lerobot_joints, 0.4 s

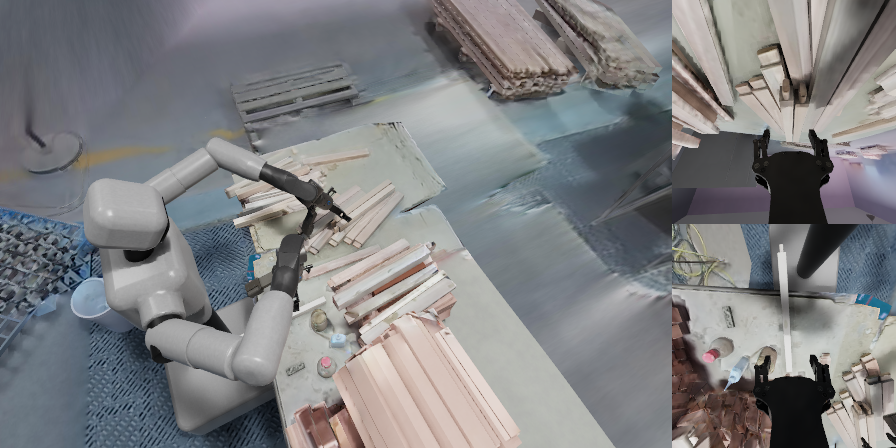R joints 128 40 -129 -110 19 -32 70, 318 -167 150, -13 1 -99, 5 100 1, 72. L joints -98 12 113 -61 23 -18 -58, 640 86 116, 53 8 -84, -19 98 -3, 71. Camera 247 -653 1238, 25 51 -82, 89 -45 -1
{"right_j1.pos": 127.8, "right_j2.pos": 40.1, "right_j3.pos": -129.0, "right_j4.pos": -110.5, "right_j5.pos": 18.8, "right_j6.pos": -31.7, "right_j7.pos": 69.8, "right_grip.pos": 99, "left_j1.pos": -98.3, "left_j2.pos": 12.4, "left_j3.pos": 113.5, "left_j4.pos": -61.3, "left_j5.pos": 23.2, "left_j6.pos": -18.2, "left_j7.pos": -57.5, "left_grip.pos": 99}

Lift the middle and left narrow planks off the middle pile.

{"right_j1.pos": 129.1, "right_j2.pos": 39.4, "right_j3.pos": -130.5, "right_j4.pos": -110.5, "right_j5.pos": 18.9, "right_j6.pos": -32.0, "right_j7.pos": 69.0, "right_grip.pos": 99, "left_j1.pos": -96.0, "left_j2.pos": 8.0, "left_j3.pos": 114.5, "left_j4.pos": -50.9, "left_j5.pos": 23.9, "left_j6.pos": -19.7, "left_j7.pos": -57.3, "left_grip.pos": 100}
